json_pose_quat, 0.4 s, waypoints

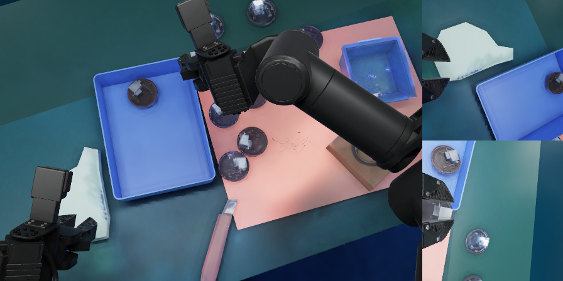R 562 49 136, 52 25 -82, 44 -90 0, 26. L 237 249 141, 33 -6 -94, -17 -98 0, 25. Camera 148 18 1046, 26 0 -97, 1 -100 0
{"right": {"position": [0.562, 0.049, 0.136], "rotation": [0.067, -0.929, -0.217, -0.294], "gripper": 0.026}, "left": {"position": [0.237, 0.249, 0.141], "rotation": [0.016, 0.981, -0.085, 0.171], "gripper": 0.025}}

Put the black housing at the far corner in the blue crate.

{"right": {"position": [0.494, 0.163, 0.130], "rotation": [0.108, -0.888, -0.342, -0.289], "gripper": 0.000}, "left": {"position": [0.236, 0.249, 0.141], "gripper": 0.026}}
